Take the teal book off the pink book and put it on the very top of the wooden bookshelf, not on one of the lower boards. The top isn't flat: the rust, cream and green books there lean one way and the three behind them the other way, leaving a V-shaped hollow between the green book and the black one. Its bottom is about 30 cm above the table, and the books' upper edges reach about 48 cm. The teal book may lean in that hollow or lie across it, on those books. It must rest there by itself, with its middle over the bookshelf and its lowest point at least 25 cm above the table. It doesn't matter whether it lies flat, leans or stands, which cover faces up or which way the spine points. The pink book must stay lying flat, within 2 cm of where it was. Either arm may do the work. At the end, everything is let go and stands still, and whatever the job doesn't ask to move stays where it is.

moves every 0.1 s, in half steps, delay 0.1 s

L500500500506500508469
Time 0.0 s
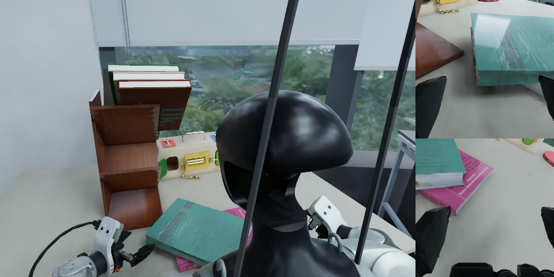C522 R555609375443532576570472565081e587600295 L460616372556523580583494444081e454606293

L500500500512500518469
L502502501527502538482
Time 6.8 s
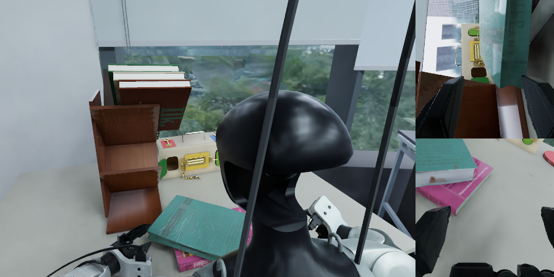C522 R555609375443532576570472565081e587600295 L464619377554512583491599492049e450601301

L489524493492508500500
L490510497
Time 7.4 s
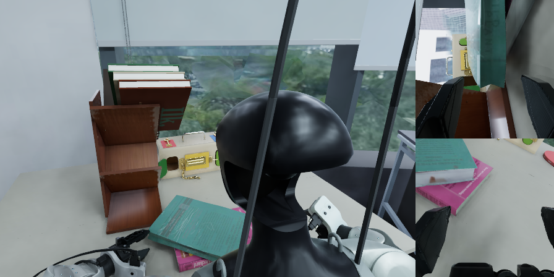C522 R555609375443532576570472565081e587600295 L463623376560516578489599488049e449597307

L493492502
L495492503
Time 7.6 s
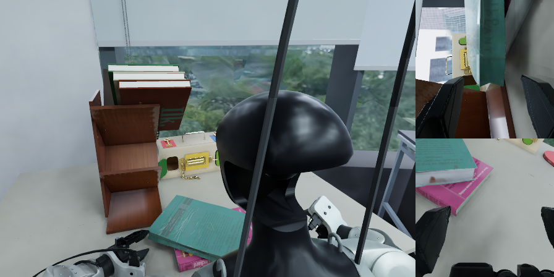C522 R555609375443532576570472565081e587600295 L463623376560516579490599488049e448597307

L498494501
L499496502
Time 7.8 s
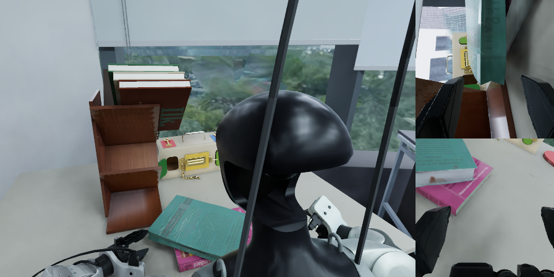C522 R555609375443532576570472565081e587600295 L462623376559516579490599488049e448597307

L499496502
hold
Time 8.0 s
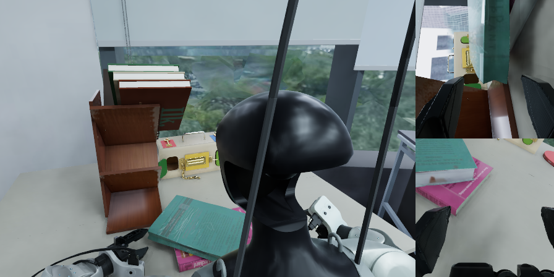C522 R555609375443532576570472565081e587600295 L462622376559515579490599488049e448597307

hold
L504508509498502499500
L510514519497502497500
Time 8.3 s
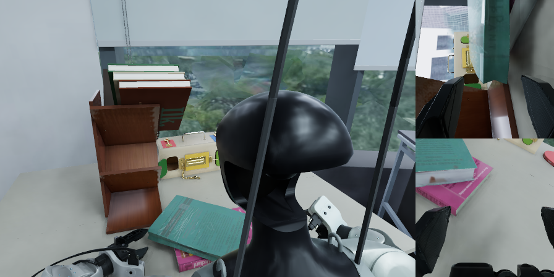C522 R555609375443532576570472565081e587600295 L462622377559515579491599489049e448596308

L524520535
L536522543
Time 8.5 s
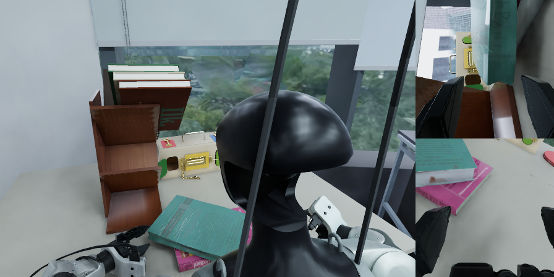C522 R555609375443532576570472565081e587600295 L463622379560514579492599489049e449595311

L528516534
L524514529
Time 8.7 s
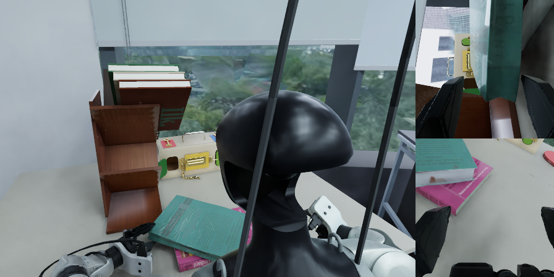C522 R555609375443532576570472565081e587600295 L467623383560514578493599488049e451595315

L522512526
L521508522
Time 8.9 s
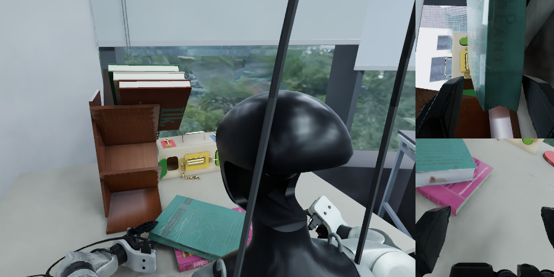C522 R555609375443532576570472565081e587600295 L468623386560514579492599488049e453595317

L514510516
L515508514
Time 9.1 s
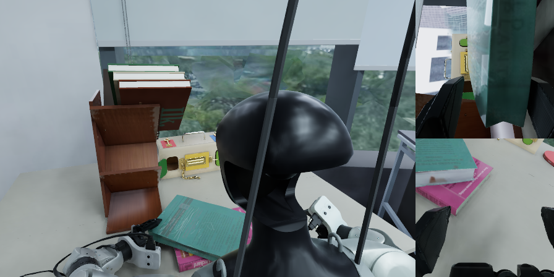C522 R555609375443532576570472565081e587600295 L469623388560515579492599487049e454594319

L514506510499502502460
L507506504499502502460
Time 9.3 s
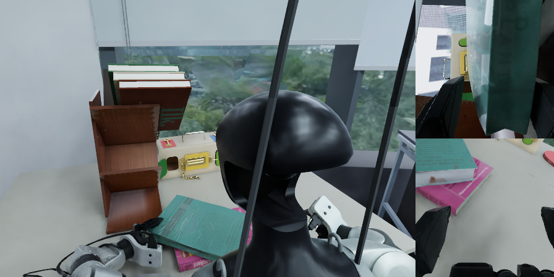C522 R555609375443532576570472565081e587600295 L470624389560515579492599488043e454594321

L506506500498502501464
L506508500497502503469
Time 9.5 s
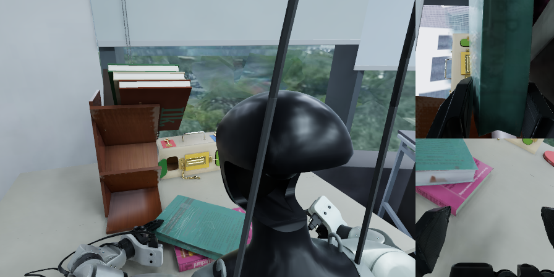C522 R555609375443532576570472565081e587600295 L471623389560514579493599488031e455594321

L505508497497502503470
L504508499497502503471
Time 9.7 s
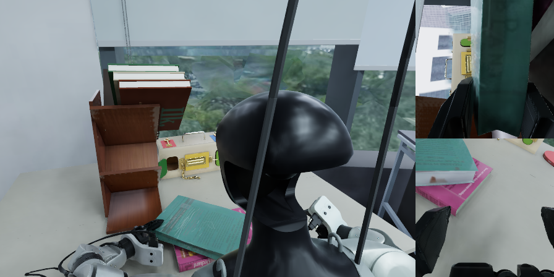C522 R555609375443532576570472565081e587600295 L471623389560514579493599489030e455594321

L503508497
L502504499501500496490
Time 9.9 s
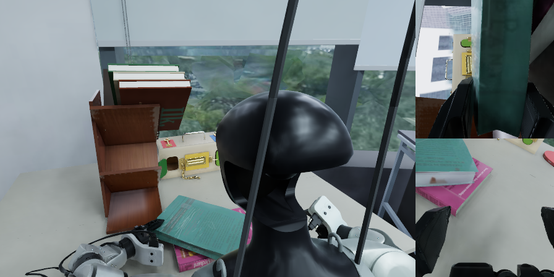C522 R555609375443532576570472565081e587600295 L471623390560514579493599489030e455594321

L502498499507500487490
L501490498510500484490
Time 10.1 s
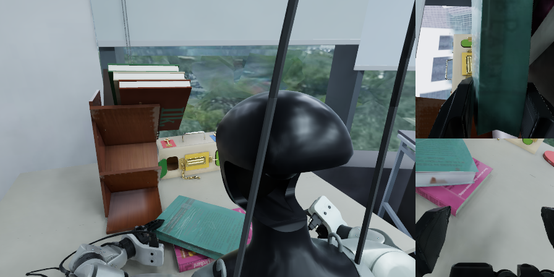C522 R555609375443532576570472565081e587600295 L471623390560512579494599489029e455593322

L499482498510500484490
L498474499510500486490
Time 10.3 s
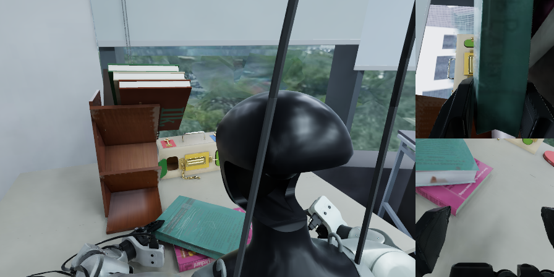C522 R555609375443532576570472565081e587600295 L471623389560509579498600491029e456592324

L499468502509500490490
L503474503506502493490
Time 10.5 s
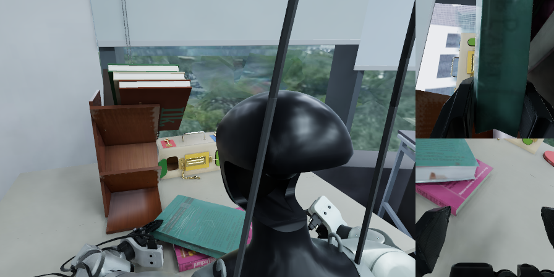C522 R555609375443532576570472565081e587600295 L471622389560506580500600493028e457592325

L503478503505502495490
L501482504505500495490
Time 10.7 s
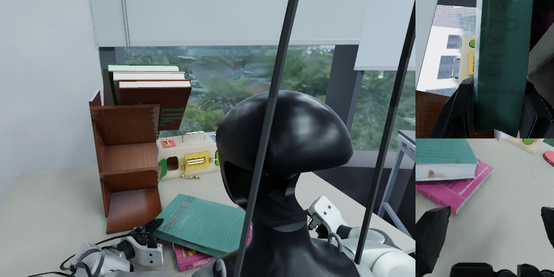C522 R555609375443532576570472565081e587600295 L471621389561505579501600493028e456591325

L499484504505498495490e502494507
L499484504505498495490e504494507
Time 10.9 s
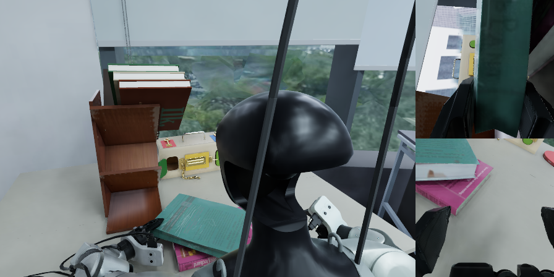C522 R555609375443532576570472565081e587600295 L471621389561505579501600493028e456592324

L499486502505498495490e504492509
L499492502e506492510
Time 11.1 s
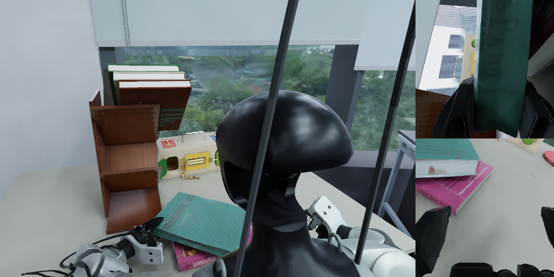C522 R555609375443532576570472565081e587600295 L471620389561504579502600494028e456592324

L500496500e507492512
Le509492515
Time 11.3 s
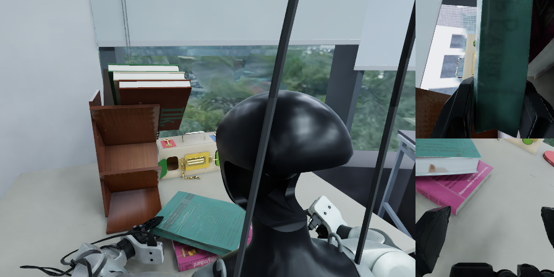C522 R555609375443532576570472565081e587600295 L471619389561503579503600495028e456592324

L496496501e509492515
Le511492515
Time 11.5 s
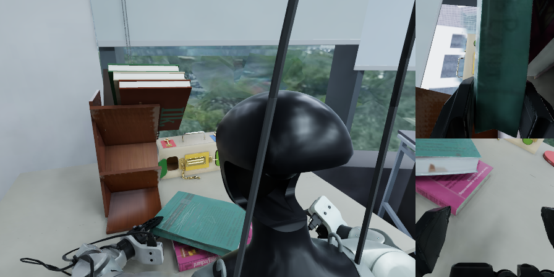C522 R555609375443532576570472565081e587600295 L471619389561502579503600495028e455592324

Le512494516
L494502500e511496513
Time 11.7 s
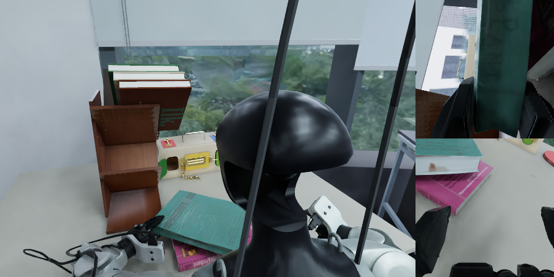C522 R555609375443532576570472565081e587600295 L472619389561501579503600496028e455591324

L496502501e511498513
Le511498513
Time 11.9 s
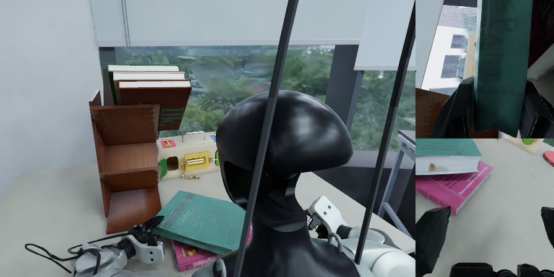C522 R555609375443532576570472565081e587600295 L472619389561502579503600495029e455591324

Le512498511
Le512498511
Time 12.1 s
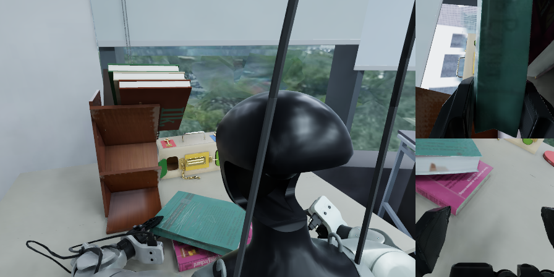C522 R555609375443532576570472565081e587600295 L471619389561502580503600495029e455591324

Le512500511
Le512500511
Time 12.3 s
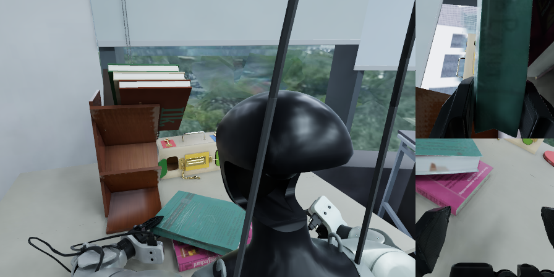C522 R555609375443532576570472565081e587600295 L471619389561502579503600495029e455591324

Le512500511
Le512502511
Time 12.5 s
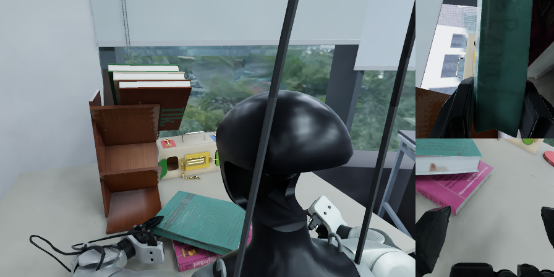C522 R555609375443532576570472565081e587600295 L471619389561502579503600495029e455591324

Le512502511
Le512502511
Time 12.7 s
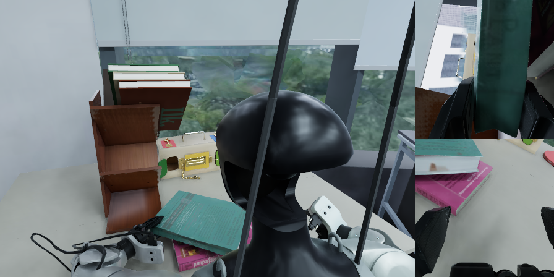C522 R555609375443532576570472565081e587600295 L471619389561502579503600495029e455590324

Le512502511
Le512502511
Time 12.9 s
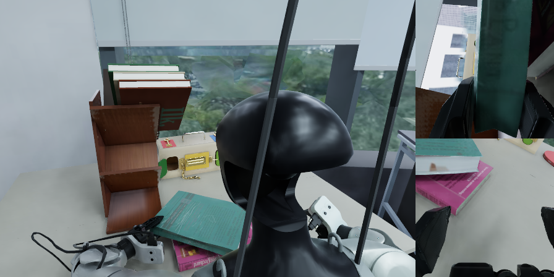C522 R555609375443532576570472565081e587600295 L471619389561502579503600495029e455590324

Le512504511
Le512504509
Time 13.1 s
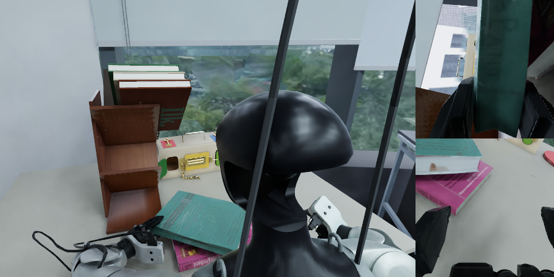C522 R555609375443532576570472565081e587600295 L471619389561502579503600495029e455590324

Le512504509
Le512504509
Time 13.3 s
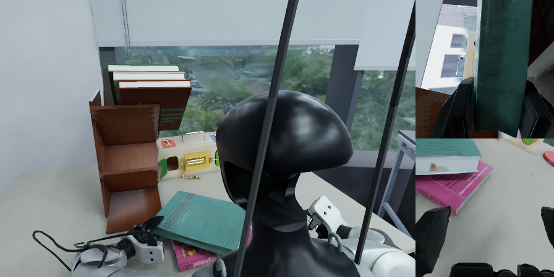C522 R555609375443532576570472565081e587600295 L471619389561502580503600495029e455590324

Le512504509
Le512504509
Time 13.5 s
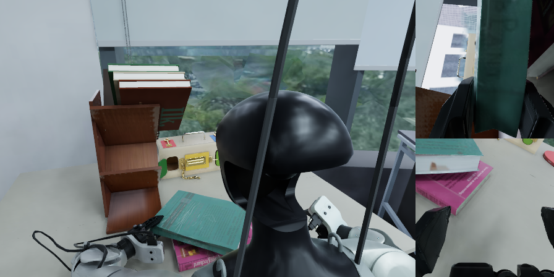C522 R555609375443532576570472565081e587600295 L471619389561502580503600495029e455590324

Le512504509
L498500491500494500490
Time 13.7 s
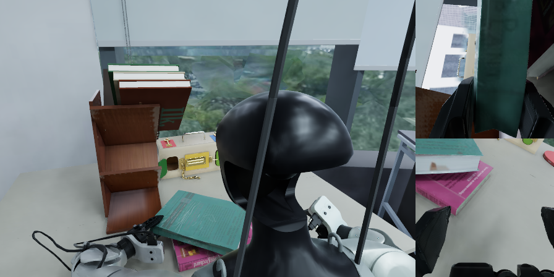C522 R555609375443532576570472565081e587600295 L471619389561502580503600496029e455590324

L500500484500486500490
L509486471503470497490
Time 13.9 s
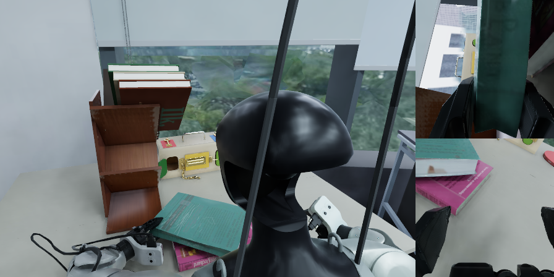C522 R555609375443532576570472565081e587600295 L470620388559504581501600494029e452590320

L524478465503460495490
L516466461507446496490
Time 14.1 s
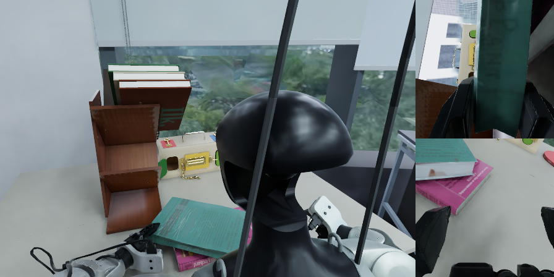C522 R555609375443532576570472565081e587600295 L469622384550506586501600493029e446589311

L525468459508444494490
L514476454507440498490
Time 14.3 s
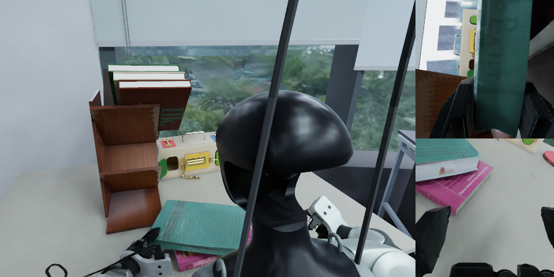C522 R555609375443532576570472565081e587600295 L471621379536505593503600493029e443589302

L510476453508438500490
L509484449505438503490
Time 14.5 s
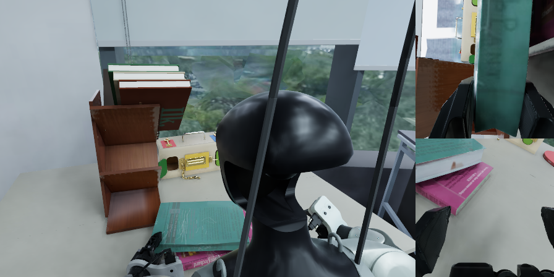C522 R555609375443532576570472565081e587600295 L472620375519505598506600494029e443592297

L512486445507440504490
L508494444505444505490
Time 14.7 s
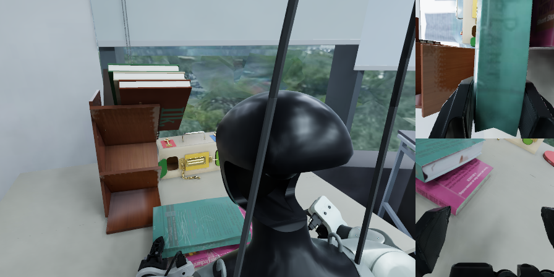C522 R555609375443532576570472565081e587600295 L473620371500504600507600495029e447597295

L510496447505450505490
L502496459503462505490
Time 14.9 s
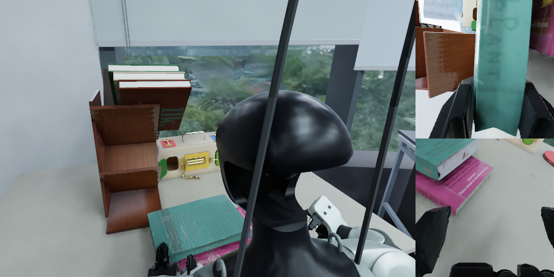C522 R555609375443532576570472565081e587600295 L475620367484504599507600497028e452604295

L504496470503474503490
L501504482495488503490e524518486
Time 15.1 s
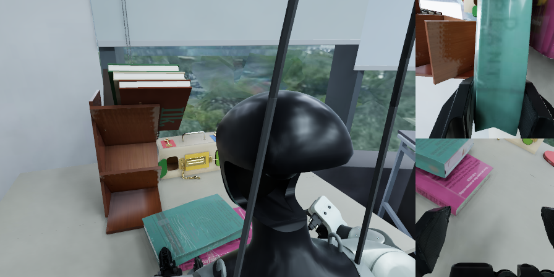C522 R555609375443532576570472565081e587600295 L475620364473503596505600498028e457608295

L503512488489496501490e514510487
L502510492487500501490
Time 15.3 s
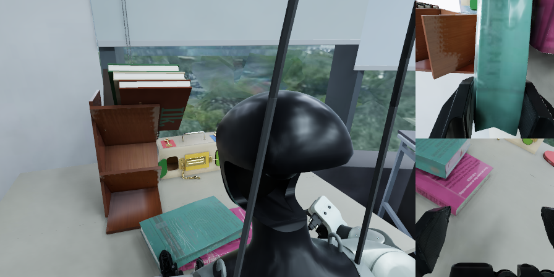C522 R555609375443532576570472565081e587600295 L475622363470505595504600496028e459610295

L505510495486500496490
L506510493486500496522
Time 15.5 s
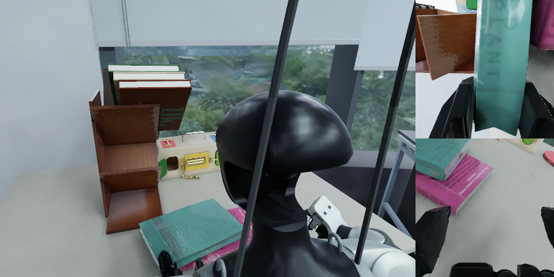C522 R555609375443532576570472565081e587600295 L475622363470508595503600493029e459610295

L506512491486500496522
L506510491488500497518e505504489
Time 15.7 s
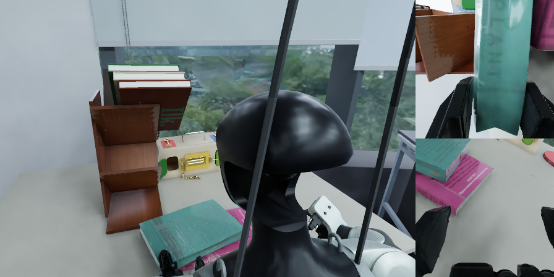C522 R555609375443532576570472565081e587600295 L475623363470512595504599489039e459609296

L506502493495502497500e506506483
L503494495
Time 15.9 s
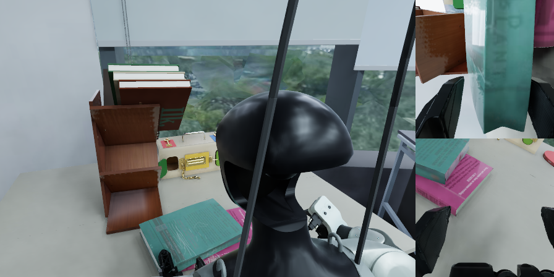C522 R555609375443532576570472565081e587600295 L475624362469516594504599484049e459609296

L505492497
L505494495
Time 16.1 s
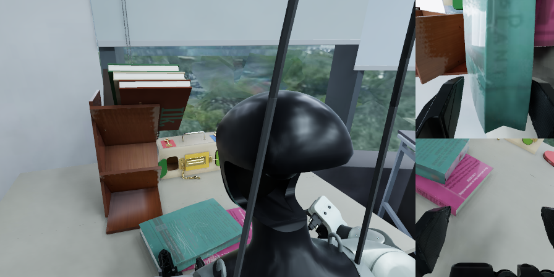C522 R555609375443532576570472565081e587600295 L475624362470516594504599484049e459610295

L505496495
L505498495
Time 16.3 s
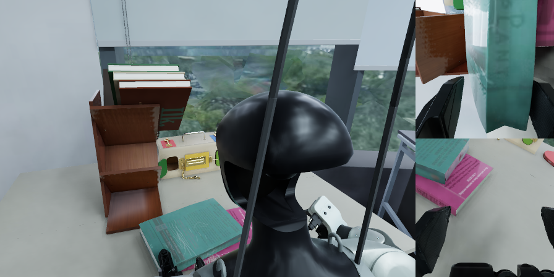C522 R555609375443532576570472565081e587600295 L475624362470516594504599485049e459610295

L503498497
hold
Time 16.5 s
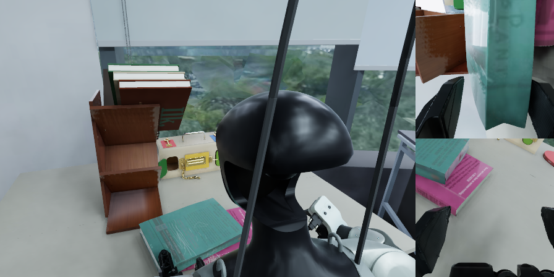C522 R555609375443532576570472565081e587600295 L475624362470516594504599485050e459610294

hold
hold
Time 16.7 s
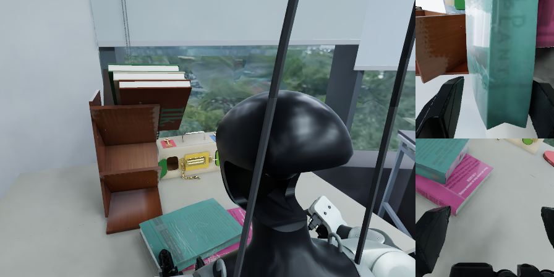C522 R555609375443532576570472565081e587600295 L475624362470516594505599485050e459610294

hold
L501502502500508500500
L501502504500518500500
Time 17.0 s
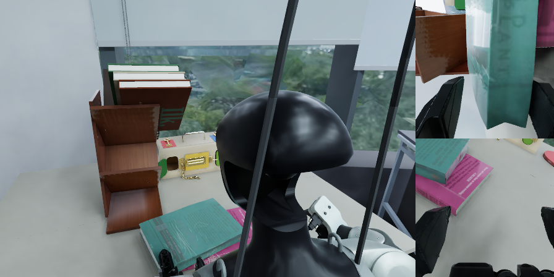C522 R555609375443532576570472565081e587600295 L475624362471516594505599485050e459609294

L501500511500542500500
L502498515501560498500
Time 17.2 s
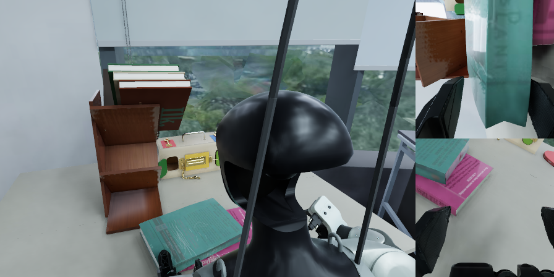C522 R555609375443532576570472565081e587600295 L475624362477516596502599484050e455607292

L503498519499572496500
L516496525499580487500
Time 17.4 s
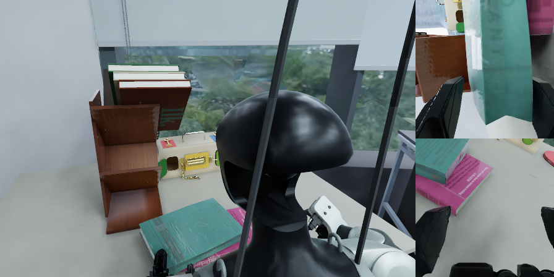C522 R555609375443532576570472565081e587600295 L474624363496516599497599484050e448599289

L510498525499578489500
L502498523498578491500
